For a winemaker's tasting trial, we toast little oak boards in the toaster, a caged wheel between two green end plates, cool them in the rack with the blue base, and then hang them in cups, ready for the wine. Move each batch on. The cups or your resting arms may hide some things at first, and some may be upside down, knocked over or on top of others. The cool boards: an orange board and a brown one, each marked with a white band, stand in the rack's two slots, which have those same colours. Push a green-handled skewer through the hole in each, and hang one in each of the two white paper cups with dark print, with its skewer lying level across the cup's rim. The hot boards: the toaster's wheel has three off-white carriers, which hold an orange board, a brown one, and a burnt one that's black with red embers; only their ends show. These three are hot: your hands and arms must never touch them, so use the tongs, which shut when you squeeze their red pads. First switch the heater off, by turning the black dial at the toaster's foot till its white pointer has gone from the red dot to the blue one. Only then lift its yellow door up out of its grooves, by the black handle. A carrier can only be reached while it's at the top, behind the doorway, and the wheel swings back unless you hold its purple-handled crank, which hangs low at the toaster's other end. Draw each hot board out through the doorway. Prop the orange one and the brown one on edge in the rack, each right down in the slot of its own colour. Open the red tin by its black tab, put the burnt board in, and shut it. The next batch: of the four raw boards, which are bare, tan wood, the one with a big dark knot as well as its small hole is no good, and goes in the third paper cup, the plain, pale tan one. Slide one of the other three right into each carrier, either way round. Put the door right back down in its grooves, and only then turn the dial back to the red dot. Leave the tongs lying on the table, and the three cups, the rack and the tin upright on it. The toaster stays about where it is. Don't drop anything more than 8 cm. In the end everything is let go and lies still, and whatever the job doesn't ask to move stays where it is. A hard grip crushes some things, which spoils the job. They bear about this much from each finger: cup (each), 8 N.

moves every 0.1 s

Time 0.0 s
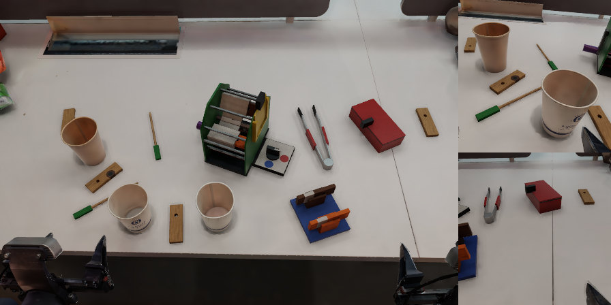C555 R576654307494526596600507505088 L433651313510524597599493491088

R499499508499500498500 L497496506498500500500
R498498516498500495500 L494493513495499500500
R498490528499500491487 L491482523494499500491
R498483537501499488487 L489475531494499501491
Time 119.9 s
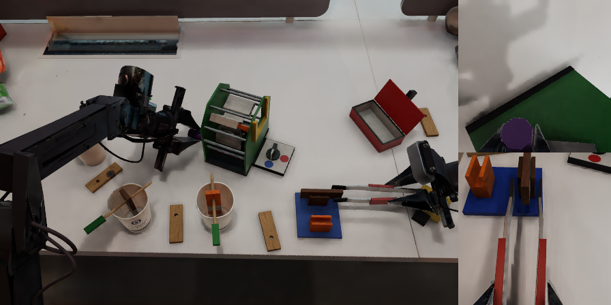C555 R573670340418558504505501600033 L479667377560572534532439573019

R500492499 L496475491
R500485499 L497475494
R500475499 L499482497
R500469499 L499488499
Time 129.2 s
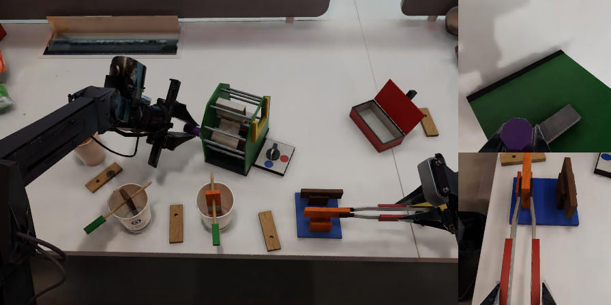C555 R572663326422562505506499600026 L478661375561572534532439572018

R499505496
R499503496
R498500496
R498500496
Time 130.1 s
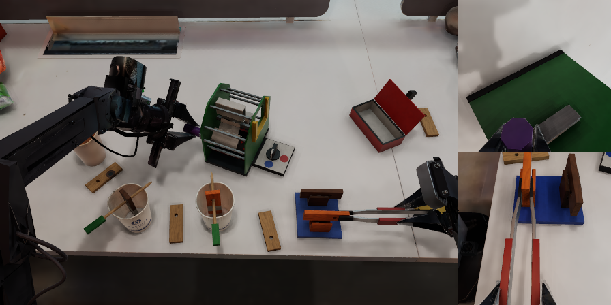C555 R572664325421561504505501600026 L478661375561572534532439572018

hold
hold
hold
hold
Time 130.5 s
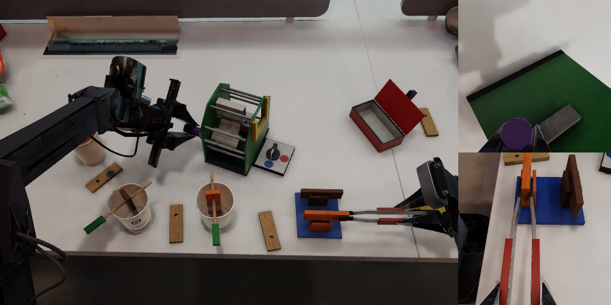C555 R572664325421561504505501600026 L478661375561572534532439572018

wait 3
R500502500
R500504500
R501506500
R501507501
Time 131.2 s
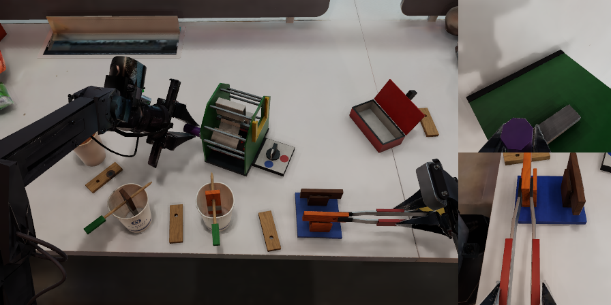C555 R572665325421561503506502600026 L478661375561572534532439572018

R501507501
R501506501
R500504501
R500502501
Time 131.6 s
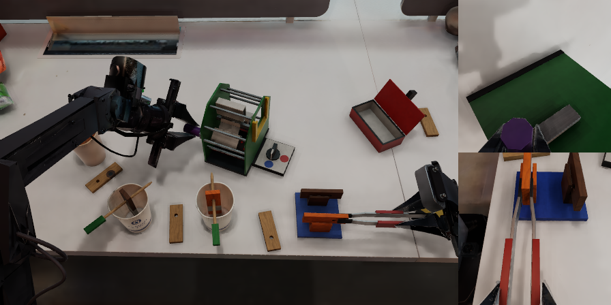C555 R572667325421561504506502600026 L478661375561572534532439572018

hold
hold
R500504501 L500494500
R500506500 L501489501
R500507500 L501487502
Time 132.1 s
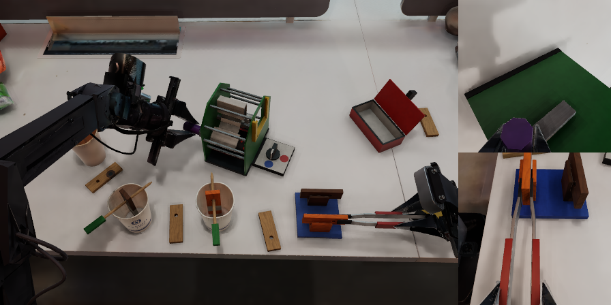C555 R572668325421561504506501600026 L478658376561572534533439572018

R500507500 L502487502
R500505501 L503486504
R500502501 L504486505
L505492505496499501490
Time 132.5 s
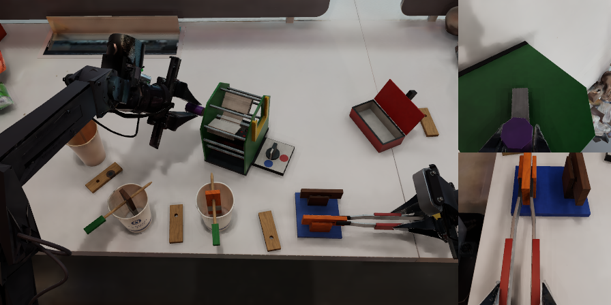C555 R572669325420561504506501600026 L480650381561569538531434569018

L504498502493500501490
R500501500501500499514 L505499505493500501490
R500501500501500499505 L506499507494500501490
L507501509494500501490
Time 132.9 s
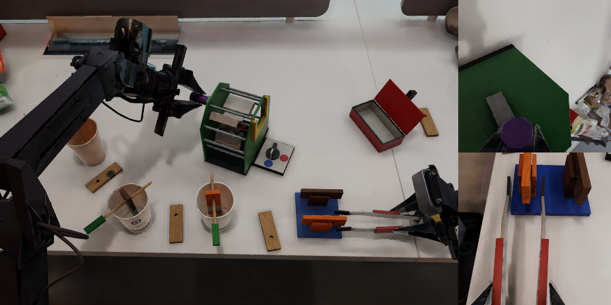C555 R572670325421561504506501600034 L482648386560571537532436570018

R500499500500500499495 L507502510495500501490
R503493500 L506504508496501500490
R507488499 L505504504496501500490
R509478501 L505505505497501500490
